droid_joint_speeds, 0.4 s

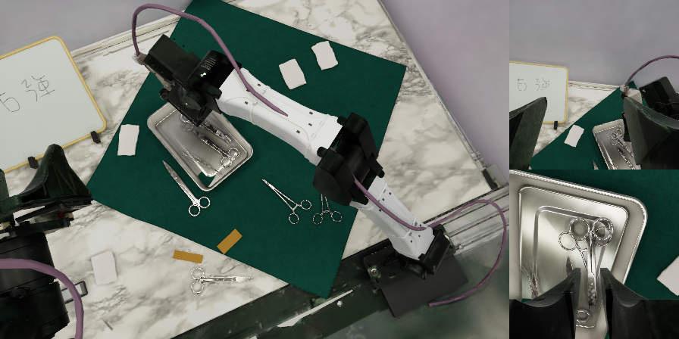R joints 33 146 139 -56 1 3, 480 -3 62, 38 22 -90, 49 -87 -1, 23. L joints -19 56 50 13 -14 -12, 358 222 372, 99 -8 12, -10 -97 24, 88. Camera 155 -2 774, 21 -9 -97, -40 -91 0

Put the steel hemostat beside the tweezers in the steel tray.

[0.04, -0.57, -0.77, 0.07, 0.02, 0.06, 0.73, 0.00, 0.00, 0.00, 0.00, 0.00, 0.00, 0.00]
